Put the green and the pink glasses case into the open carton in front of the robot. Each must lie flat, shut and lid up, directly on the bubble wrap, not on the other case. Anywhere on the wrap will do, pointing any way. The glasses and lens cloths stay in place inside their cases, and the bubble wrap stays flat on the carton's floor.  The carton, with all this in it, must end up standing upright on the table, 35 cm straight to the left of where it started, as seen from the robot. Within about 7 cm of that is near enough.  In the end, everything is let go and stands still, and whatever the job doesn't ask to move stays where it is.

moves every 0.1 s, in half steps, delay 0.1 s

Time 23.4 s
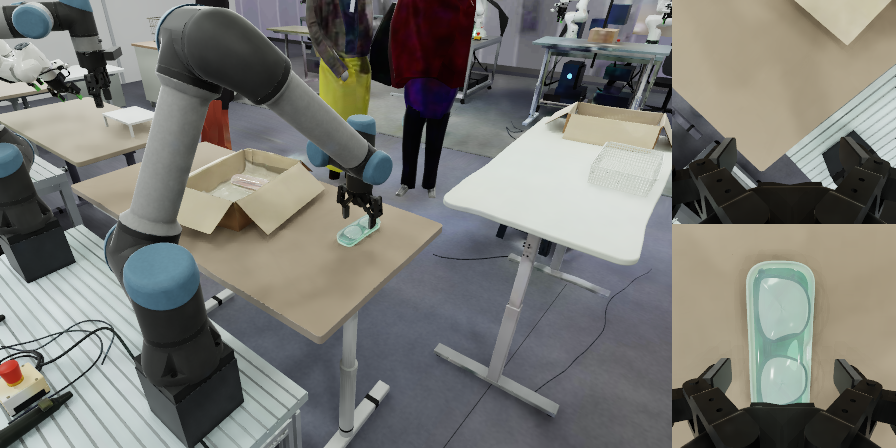C531 R515656511500600500576500435085 L315589587500600502516502401085

R504542512
R503534507
R502528506
R501520504
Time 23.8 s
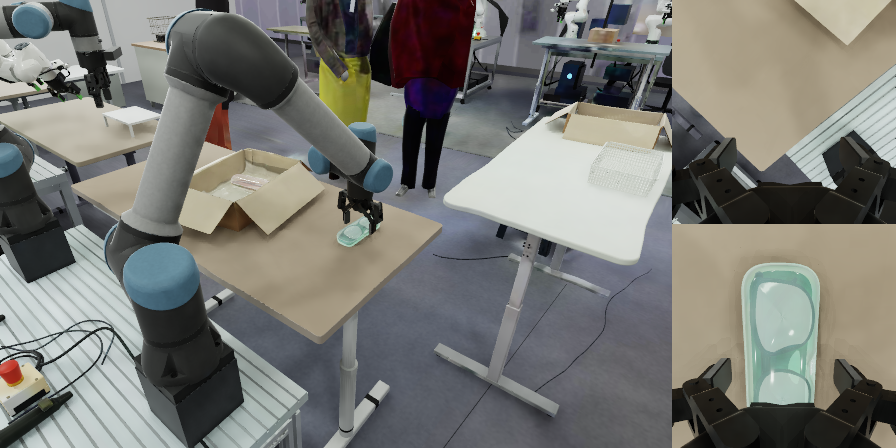C531 R515660512500600500576500435085 L315589587500600502516502401085

R501516504
R498512504
R498510504
R497506503498498501460
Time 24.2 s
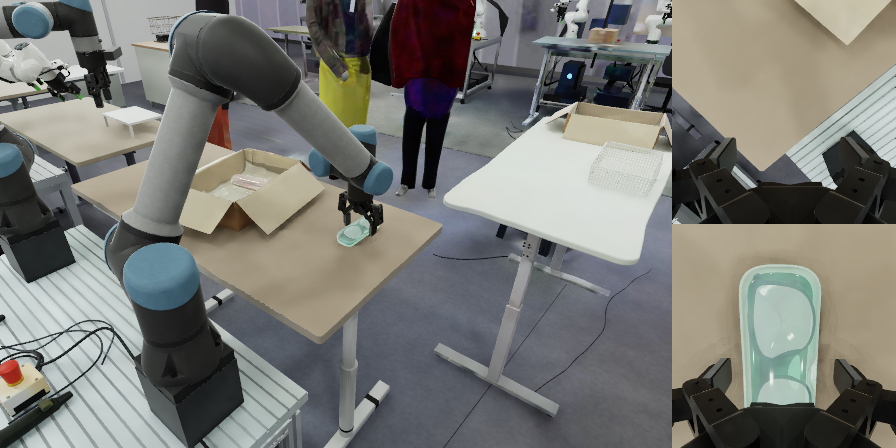C531 R516662512500600501576500435085 L315589587500600502516502401085

R497504503498498501460
R498502501498498501460
hold
R501498502500500500467
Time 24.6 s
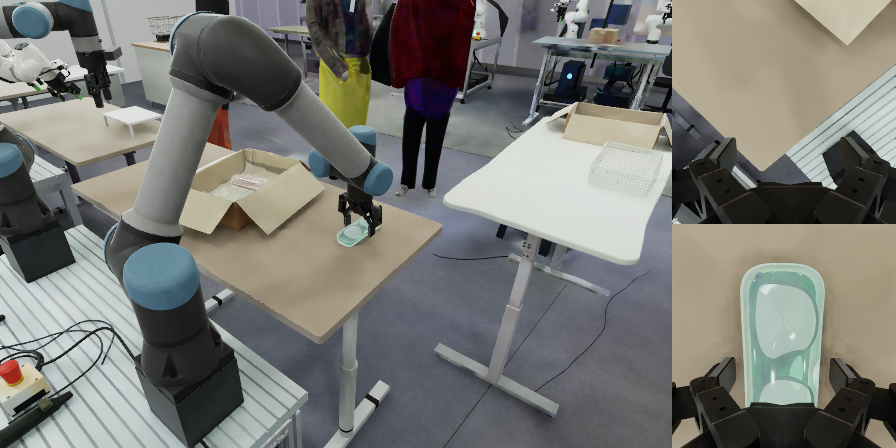C531 R515662512500600500576500435064 L315589587500600502516502401085

R501496502500500500481
R501484502500500500487
R501472502500500500487
R500460500500500500487
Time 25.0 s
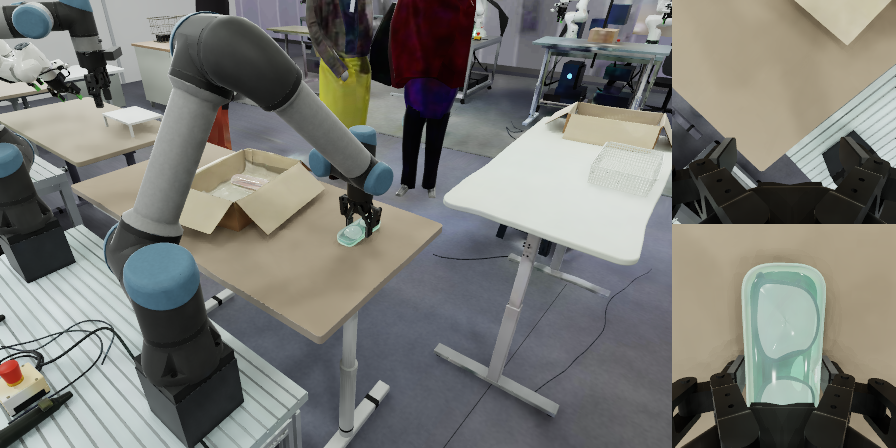C531 R515662512499600500576500435058 L315589587500600502516502401085

R501452502
R503446500
R503444500
R503448500
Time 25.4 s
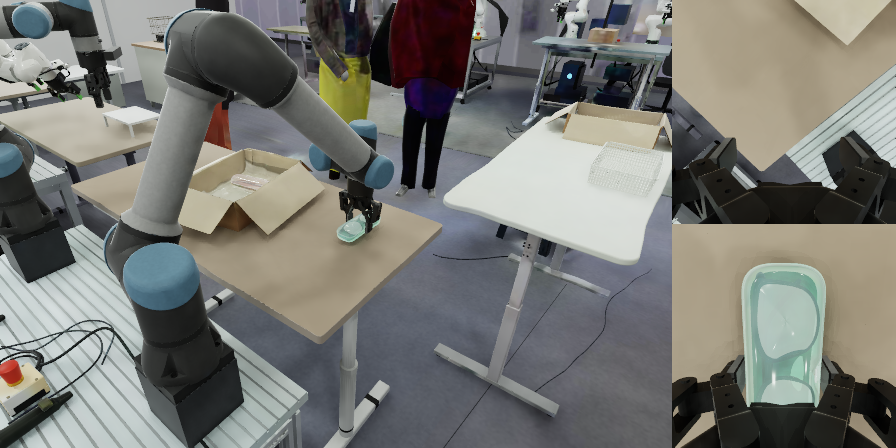C531 R515657512499600499576500435058 L315589587500600502516502401085

R503446500
R503446500
R503444500
R503444500
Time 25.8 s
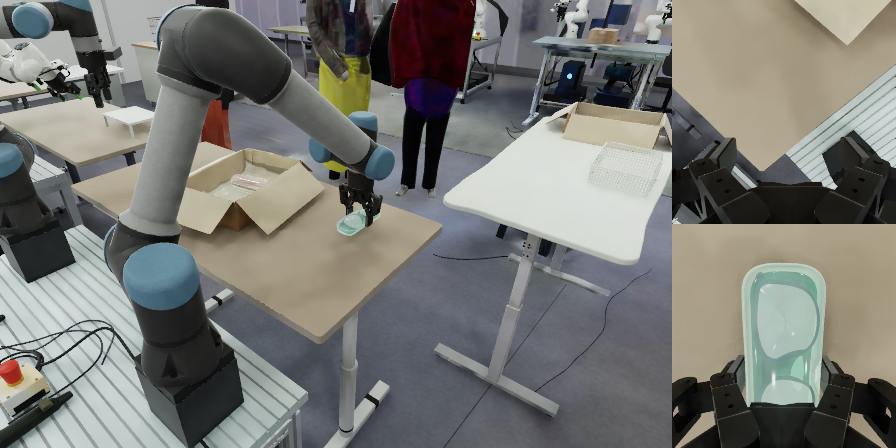C531 R515652512499600499576500435058 L315589587500600502516502401085

R503442500
R503442500
R503446500
R503446500
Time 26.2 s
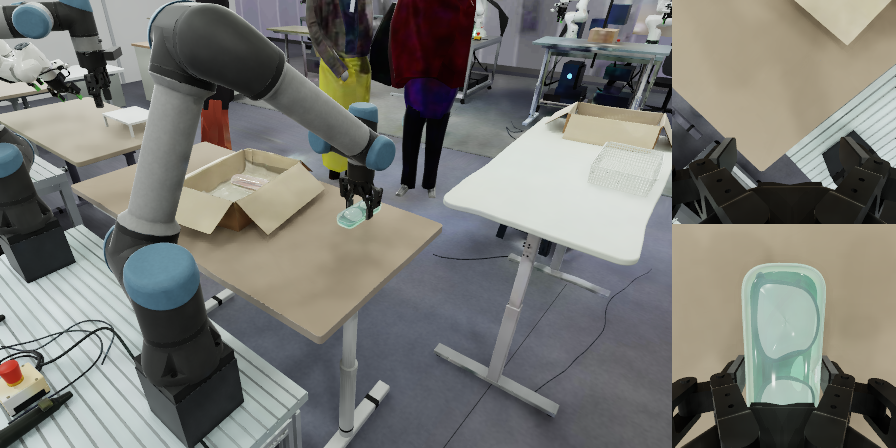C531 R515646512499600499576500435058 L315589587500600502516502401085

R503446500
R503444500
R503444500
R503442500
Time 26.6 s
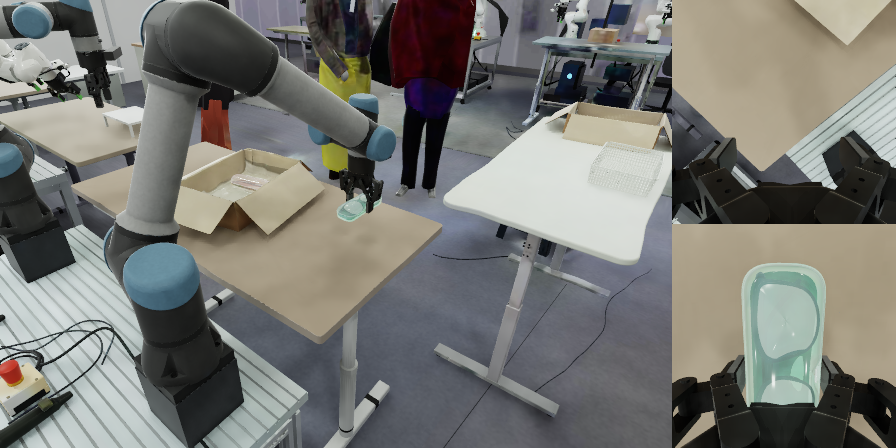C531 R515640512499600499576500435058 L315589587500600502516502401085

R503442500
R503446500
R503458500
R503470500
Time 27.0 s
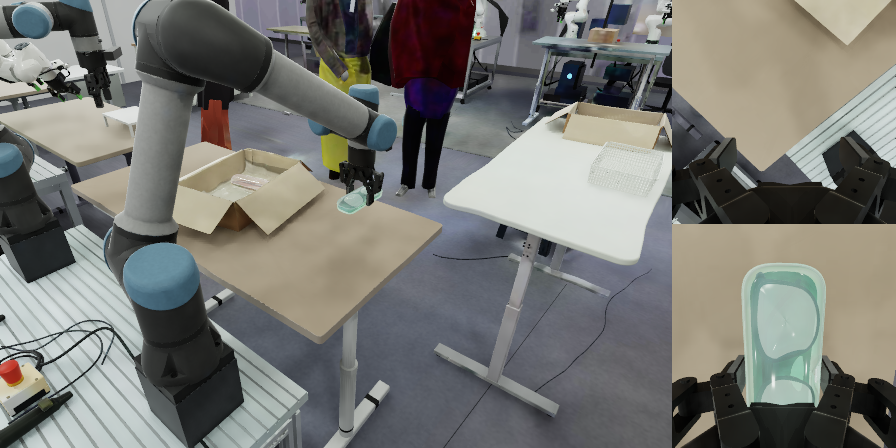C531 R515635512499600499576500435058 L315589587500600502516502401085

R503480500
R503486500
R503490500
R501494502
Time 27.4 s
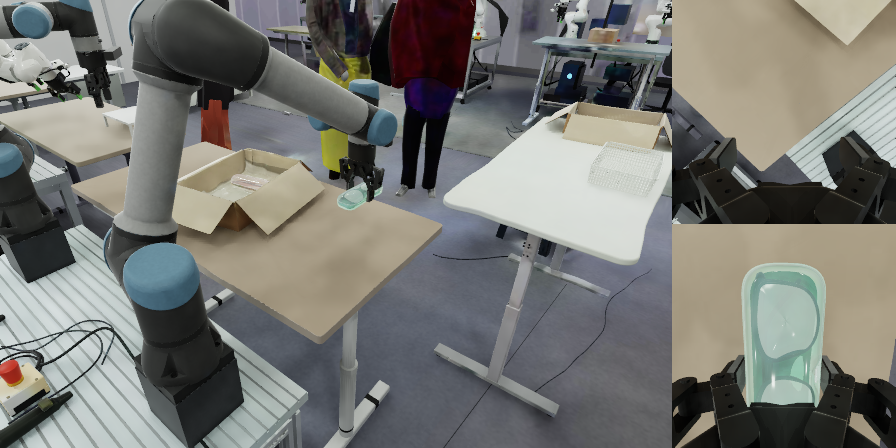C531 R515632512499600500576500435058 L315589587500600502516502401085

hold
hold
hold
hold
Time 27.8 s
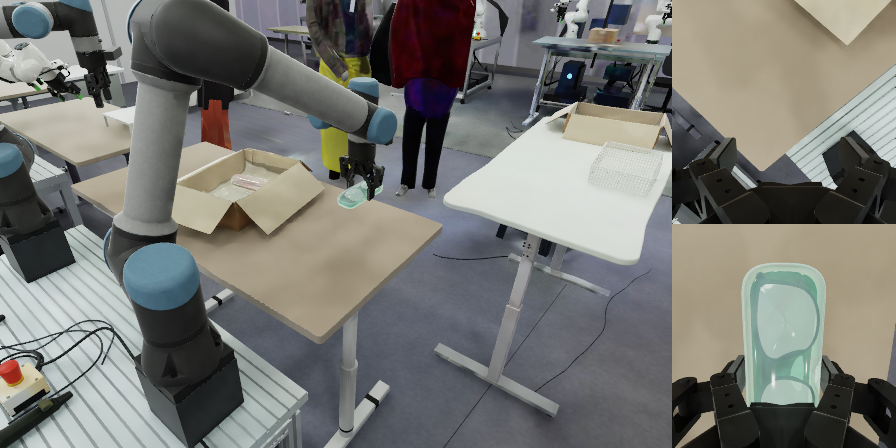C531 R515632513500600500576500435058 L315589587500600502516502401085

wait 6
R492504506500496500490
R472502525500482500490
R440502556500462500490
R399502591500438500490
R356500624500414500490
R312500649500392500490
